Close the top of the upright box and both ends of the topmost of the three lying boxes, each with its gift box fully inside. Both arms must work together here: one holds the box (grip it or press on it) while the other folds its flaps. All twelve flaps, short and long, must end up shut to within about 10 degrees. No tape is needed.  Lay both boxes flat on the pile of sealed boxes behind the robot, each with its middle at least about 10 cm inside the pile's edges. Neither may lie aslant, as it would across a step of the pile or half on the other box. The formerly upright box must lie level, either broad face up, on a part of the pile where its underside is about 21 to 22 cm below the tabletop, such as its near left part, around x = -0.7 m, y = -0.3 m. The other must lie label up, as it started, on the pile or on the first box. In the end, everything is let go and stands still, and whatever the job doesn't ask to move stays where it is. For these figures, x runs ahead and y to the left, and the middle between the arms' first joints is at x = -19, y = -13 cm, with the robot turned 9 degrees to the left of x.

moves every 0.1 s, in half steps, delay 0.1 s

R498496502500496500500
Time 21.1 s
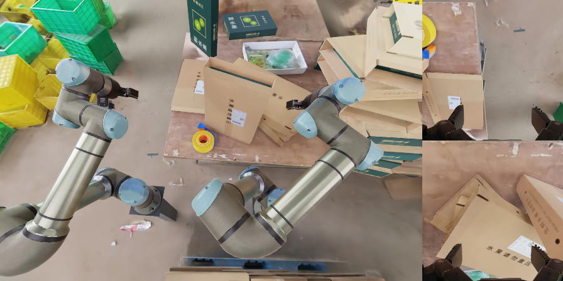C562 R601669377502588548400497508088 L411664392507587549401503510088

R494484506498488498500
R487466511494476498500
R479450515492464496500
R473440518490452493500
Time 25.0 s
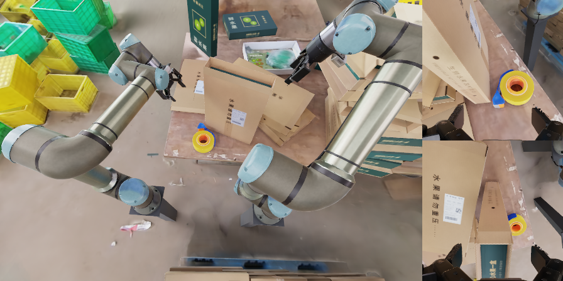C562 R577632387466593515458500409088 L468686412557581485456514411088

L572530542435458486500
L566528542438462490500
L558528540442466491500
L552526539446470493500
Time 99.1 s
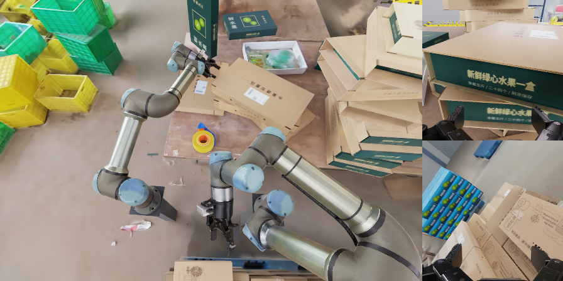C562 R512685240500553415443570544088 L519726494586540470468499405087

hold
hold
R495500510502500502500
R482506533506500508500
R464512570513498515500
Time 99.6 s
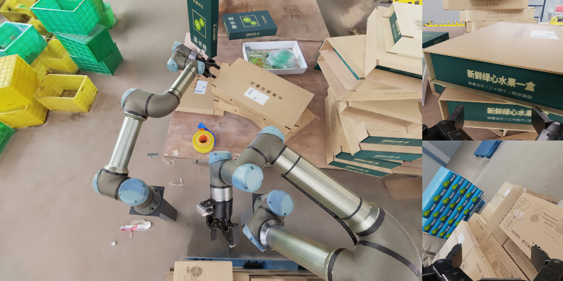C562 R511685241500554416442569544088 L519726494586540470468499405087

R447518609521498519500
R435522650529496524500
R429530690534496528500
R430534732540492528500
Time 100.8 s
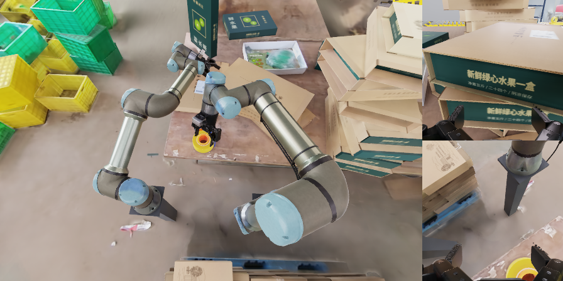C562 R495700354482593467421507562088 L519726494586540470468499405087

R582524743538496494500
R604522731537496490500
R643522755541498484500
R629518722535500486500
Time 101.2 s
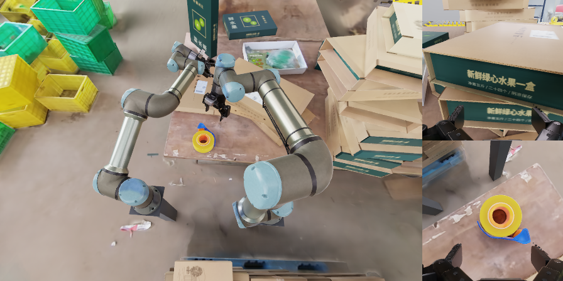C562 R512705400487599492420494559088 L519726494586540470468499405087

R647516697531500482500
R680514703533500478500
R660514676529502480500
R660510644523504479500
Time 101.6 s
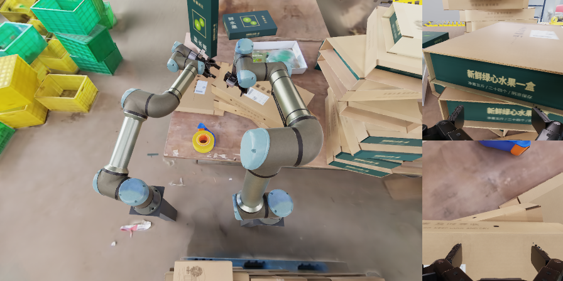C562 R543708441500599515419491558088 L519726494586540470468499405087

R684510641524504475500
R744510669528506468500
R717510627522506469500
R679506591516506475500
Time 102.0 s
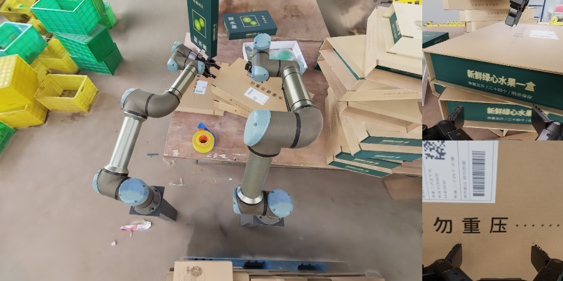C562 R578709468516594530420495559088 L519726494586540470468499405087

R637506560511504481500
R582504535507504488500
R535504514
R508502504
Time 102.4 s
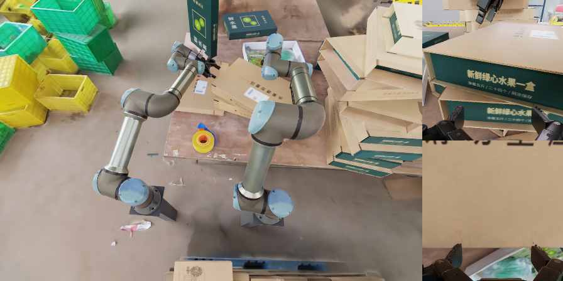C562 R601709478528589536421500562088 L519726494586540470468499405087

hold
hold
hold
R500508500 L506500496502502500460
R500512500 L510498493502502500460
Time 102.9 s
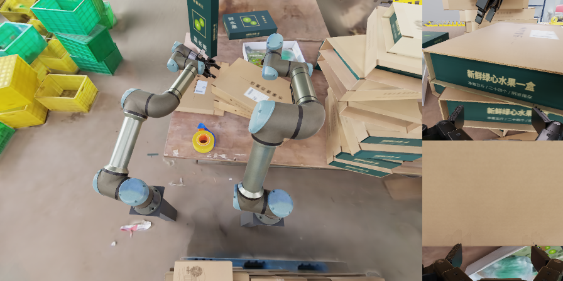C562 R601710479528589536421500562088 L519726494586540470468499405087

R500514500 L515498489500502500460
R498516500 L515496489500502500460
R498514500 L513496491500502500460
R498514498 L513496491500502500460
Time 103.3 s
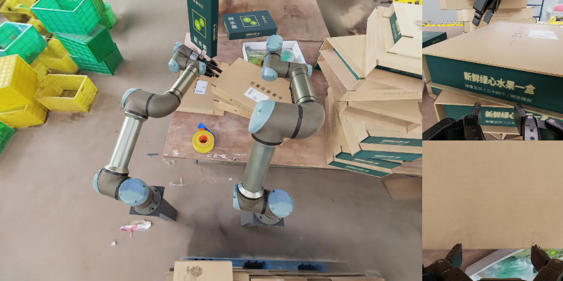C562 R601711479528589536421500562088 L521726492586541469467500406040

R498512498 L510496493500502500468
R498512498 L510496493500502500484
R498510500 L508496492500502500494
R498510500 L506498494
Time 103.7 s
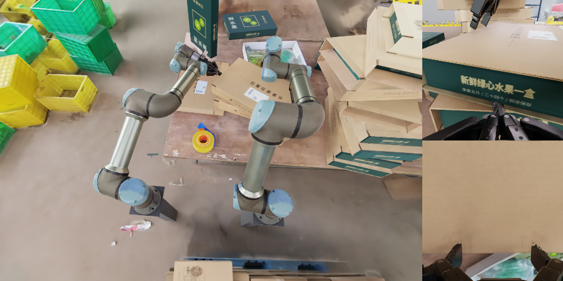C562 R601713479528589536421500562088 L523726491586541468465499406000

R498510500 L506498494
R498508500 L506496494
R496508498 L506496494
R496508498 L504496496
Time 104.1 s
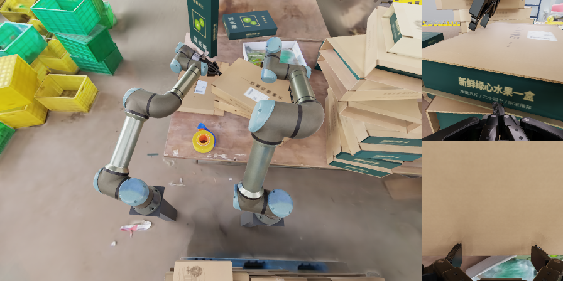C562 R601714479528589536421500562088 L524726490585541468465499406000

R498508498 L504498496
R498506500 L506496496
R498506500 L506496496
R498508500 L504496496
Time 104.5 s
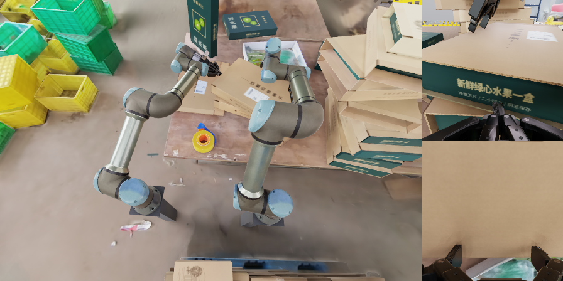C562 R601715479528589536421500562088 L525726489585541468465499406000

R498508500 L504496496
R498508500 L504498496502502500500
R498508498 L506498496
R498508498 L504498496
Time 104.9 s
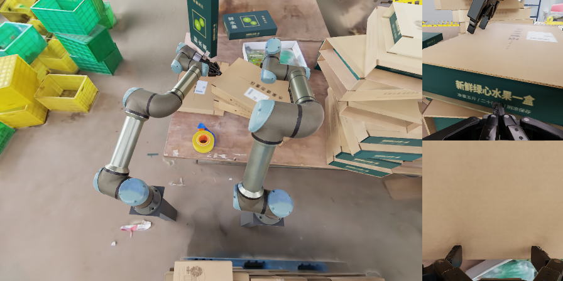C562 R601715479528589536421500562088 L526726489585541468465500406000

R498508498 L504498496
R496506498 L502498498
R496506498 L502496498
R496506498
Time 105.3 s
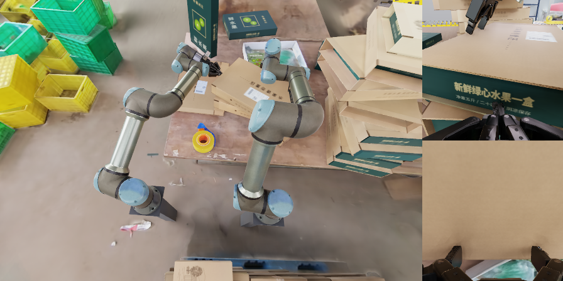C562 R601716479528589536421500562088 L526726488585541467464500407000

R496506498
R496506498
R496506498
R496506498
R496506498
R496506498
R498506498
R498506498 L510500493500502500500
R496506498 L519500487
R496506498 L525500479500504500500
R496506498 L525500479
R498506498 L527500480500506500500
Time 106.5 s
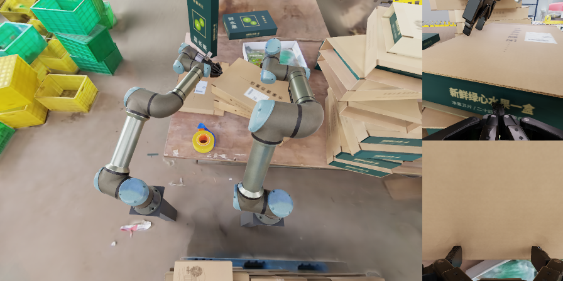C562 R601716479528589536421500562088 L529726486585541466463500407000

R496506498 L531500478
R496506498 L529500480500506500500
R496506498 L523506481
R496506498 L519502485
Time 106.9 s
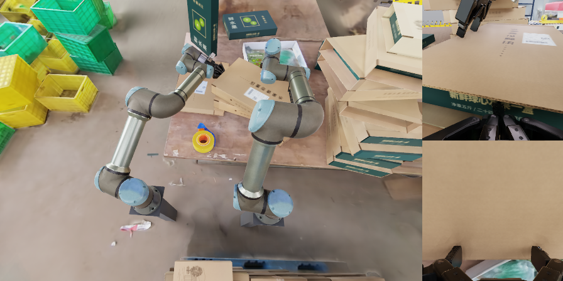C562 R601716479528589536421500562088 L534725483584541464460500408000

R496506498 L515502489498502498500
R496506498 L513500491
R498506498 L508500494
R498506498 L504504498
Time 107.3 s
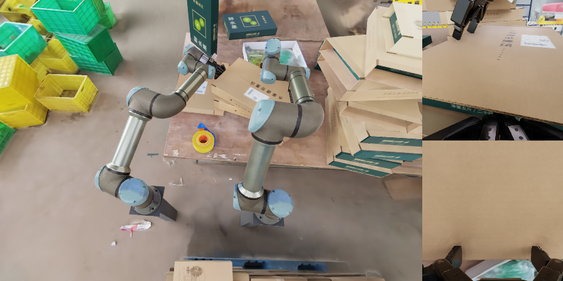C562 R601716479528589536421500562088 L536725481584541463459500409000

R496506498 L502504498
R496506498 L494504506
R496506498 L483504513500498500500
R498506498 L475504521
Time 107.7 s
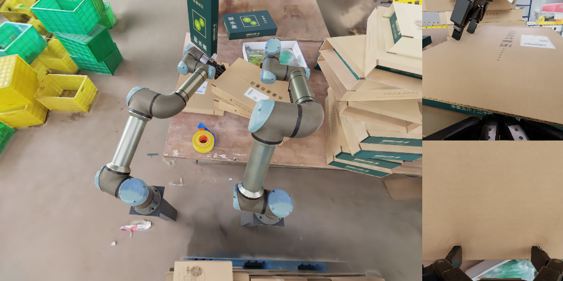C562 R601716479528589536421500562088 L536725481584540463459500409000

R498506498 L471504524500494502500
R496506498 L471504522
R496506498 L471506522500494500500
R496506498 L473504520
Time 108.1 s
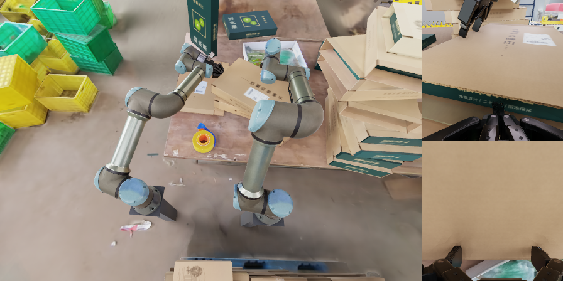C562 R601716479528589536421500562088 L531725485584541465462500408000

R498506498 L477504519500496500500
R498506498 L479504517
R496506498 L479504515498496500500
R496506498 L479506515
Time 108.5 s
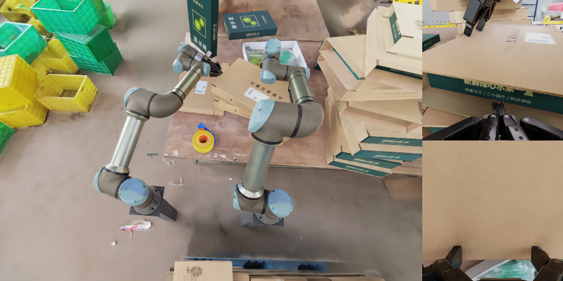C562 R601716479528589536421500562088 L527725488585541467463500407000

R496506498 L481506513
R498506498 L483504513500498500500
R498506498 L485504511
R496506498 L487504511
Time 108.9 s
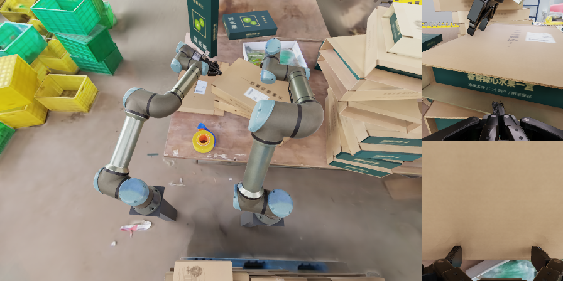C562 R601716479528589536421500562088 L525725490586540468465500407000

R496506498 L487504509500498502500
R496506498 L489504509
R498506498 L490504507
R498506498 L490500507
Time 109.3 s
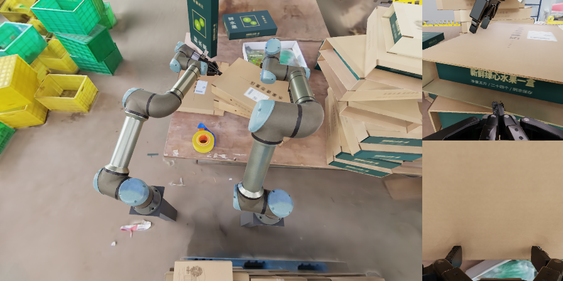C562 R601716479528589536421500562088 L523725491586541468465500406000

R496506498 L490506507500498500500
R496506498 L490506507
R496506498 L492504506
R498506498 L492502506
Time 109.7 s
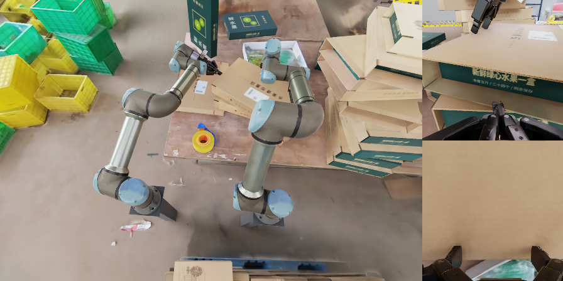C562 R601716479528589536421500562088 L522725492586541469466500406000

R498506498 L492502506
R496506498 L492504506
R496506498 L492506506498498500500
R496506498 L494504506
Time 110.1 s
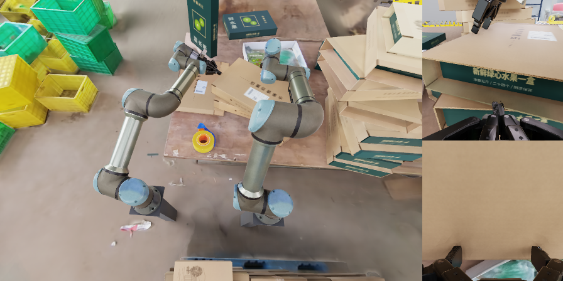C562 R601716479528589536421500562088 L521725492586541469466500406000

R498506498 L494504506
R498506498 L492506506
R496506498 L492504506
R496506498 L492504506
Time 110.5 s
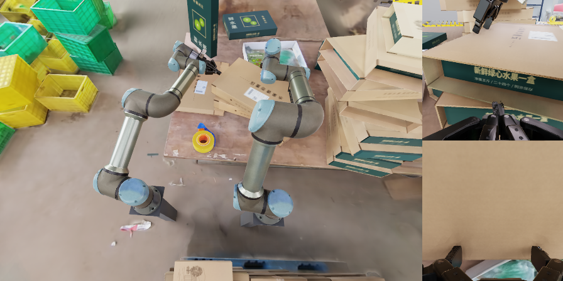C562 R601716479528589536421500562088 L520725493586541469467500406000

R496506498 L494504504
R498506498 L494504504
R498506498 L496504504
R496506498 L498504504
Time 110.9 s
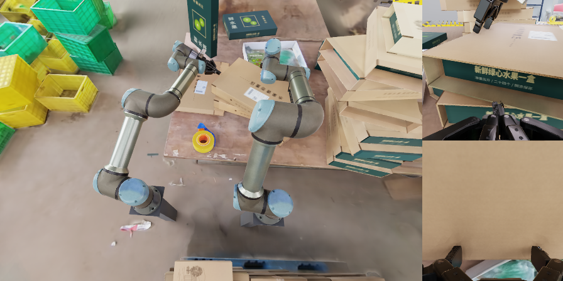C562 R601716479528589536421500562088 L520725493586541469467500406000

R496506498 L498504502
R498506498 L498504502
R498506498 L498504502
R496506498
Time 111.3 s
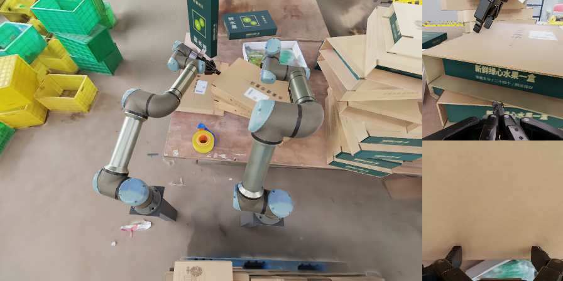C562 R601716479528589536421500562088 L520725494586541469467499406000

R496506498
R496506498
R498506498
R502500502494498504500 L490498491506498500540
R506492506488498507500 L483498483512498503540
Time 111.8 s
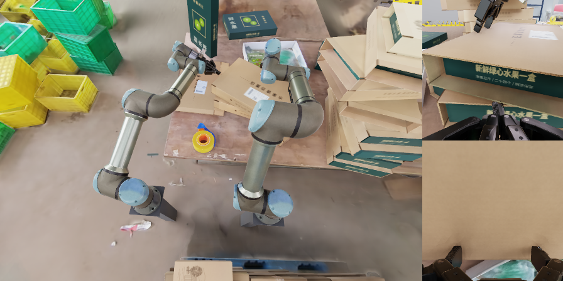C562 R601716479528589536421500562088 L519726494586541470467500406001

R511484511485500511500 L475492476516498505540
R511480513487500511500 L477488477518498505540
R511482513487500511500 L477490477516498505540
R509484511489500509500 L479492479516498503540
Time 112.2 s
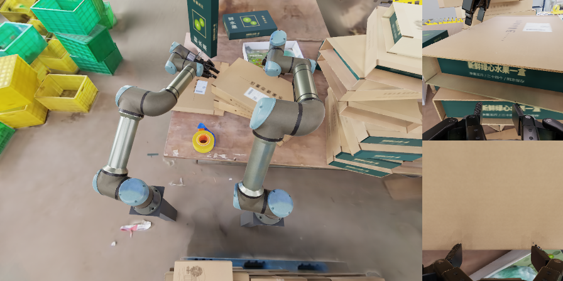C562 R603713481522593529421500562088 L515726490585545475468507406049

R513494513490500507500 L479492481514500505532
R513506517490500507500 L479492479514500505519
R515512519487500509500 L477490477514498505506
R515510519487500509500 L477490477516498505500
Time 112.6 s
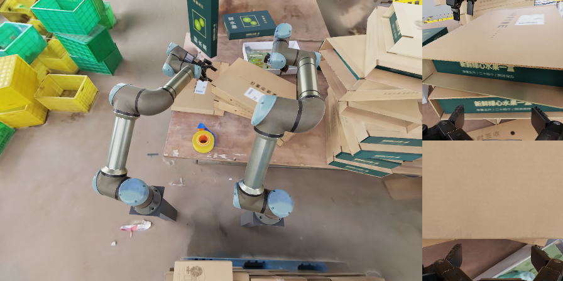C562 R605712483517596522421500562088 L512725486584550479468514406087

R515510519487500509500 L477490479516498505500
R515510521487498509500 L477490479516498505500
R511510515492500508500 L483494481510498503500
R506516506496500504500 L481492481510498505500
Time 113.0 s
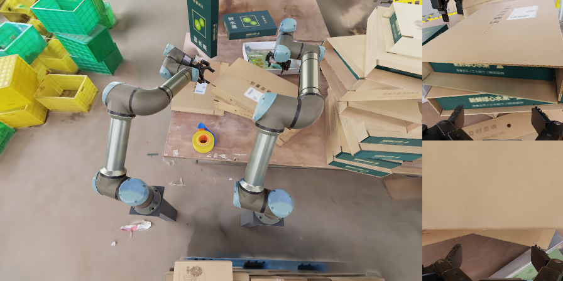C562 R608713487511598514421500562088 L508725482583554485469522407087

R500526500498500502500 L481492481512498505500
R498534498 L477490479516498505500
R498536498496500502500 L477492479516498505500
R498534498496500502500 L477492477514498505500
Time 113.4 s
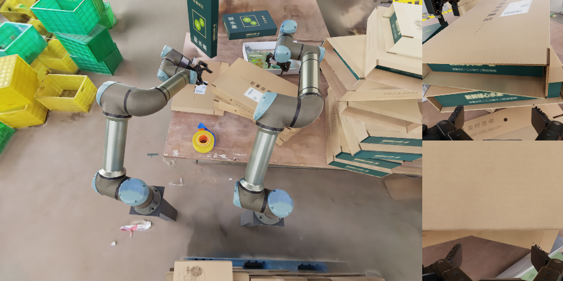C562 R608717487510599513421500562088 L504724478582557490470528409087

R498532498496500504500 L477492477514496505500
R498526498 L483492483512498503500
R493514490 L483492483512498503500
R485502481 L483492481512498503500
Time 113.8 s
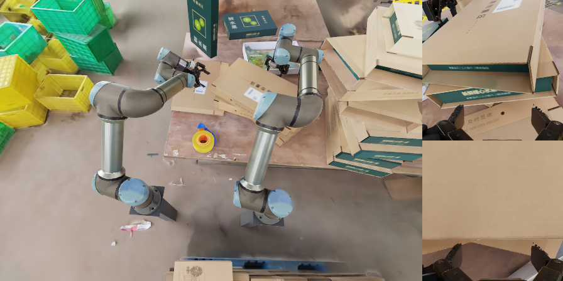C562 R608722487509599511421500562088 L500723475580560496470534411087

R480494473 L477492477514496505500
R477492475 L477492477514496505500
R477492475 L479492477514496505500
R476494472 L479492477514496505500
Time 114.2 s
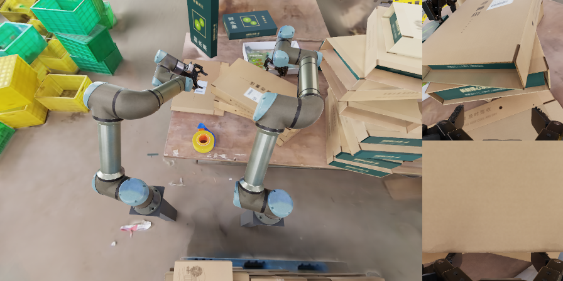C562 R605722483509599511421500562088 L496723471579562502471540413087

R477494477 L485492481512498503500
R485496485 L485494479512498503500
R490498491 L485494475512498503500
R494498494 L484492471514496505500
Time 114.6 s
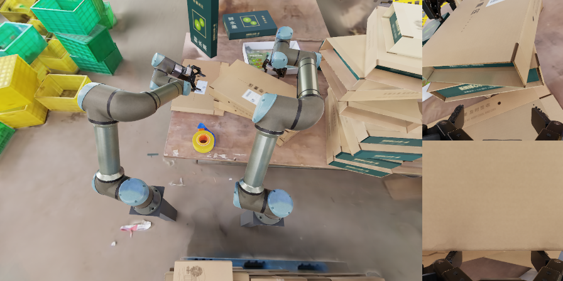C562 R603721480509599511421500562088 L492722466577563509472546416087

R494498494 L486492471514498505500
R494498496 L486492473514498505500
R492498496 L484494473514498503500
R492498496 L487494477512498503500
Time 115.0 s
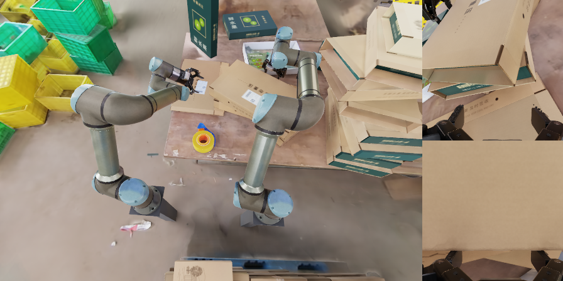C562 R602721479509599511421500562088 L490722462575564515472552419087

R494486498 L492494473512498503500
R498476500 L496494472514498503500
R500466502 L494494468514498503500
R500466504 L496494468514498503500
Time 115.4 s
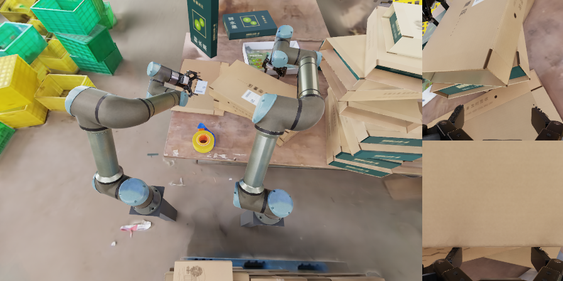C562 R602718479508599511421500562088 L488721457574564521472557423087

R502466504 L496494468514498503500
R502466504 L496494468514498503500
R502472502 L494494470514500503500
R502472502 L498494470514500503500
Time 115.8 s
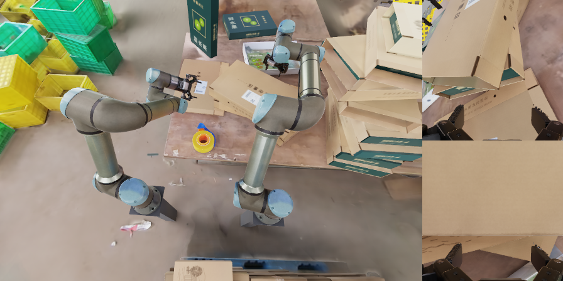C562 R602712480509599511421500562088 L487721452572563527472563427087

R500472500 L502496468514500501500
R500470500 L506496468512500501500
R500470500 L504496466512500501500
R500468500 L504496466514500503500
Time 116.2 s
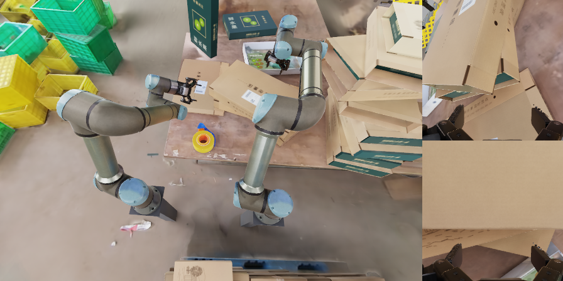C562 R602707480509599511421500562088 L487721446572562532472568433087

R500470500 L504496466514500503500
R498474500 L504496470514500501500
R500480500 L503496478510500501500
R498492500 L503498480508500500500
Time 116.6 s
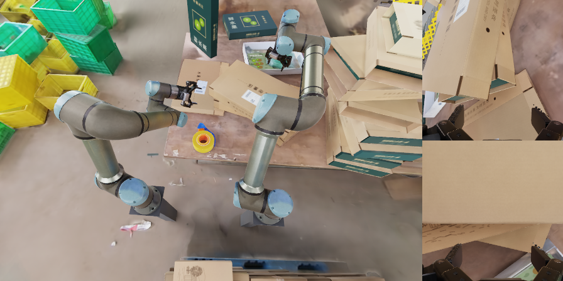C562 R602701480509599511421500562088 L487721441571560537471573438087

L505496480508500500500
L503496478508500498500
L503496480508500498500
L503496482508500500500
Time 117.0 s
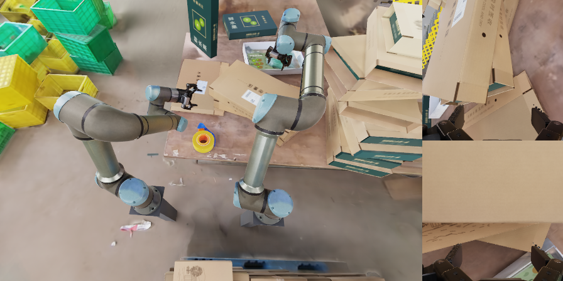C562 R602701480509599511421500562088 L488720437571558540471576442087

L503496482508500500500
L503496484506500500500
L503498486506500500500
L503498488
